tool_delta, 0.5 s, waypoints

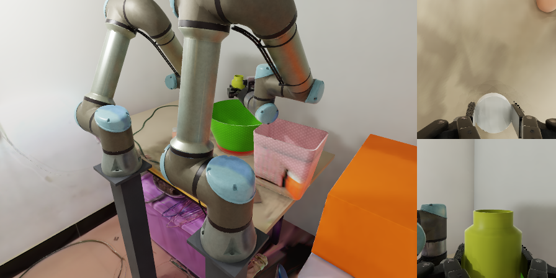R 131 342 1109, -23 0 97, 97 0 23, 61. L -92 617 1326, 0 100 -1, -100 0 -3, 45. Camera 670, 0 48 88, 100 0 0

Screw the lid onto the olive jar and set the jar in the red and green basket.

R500500500500500500460 L528474377501500495459
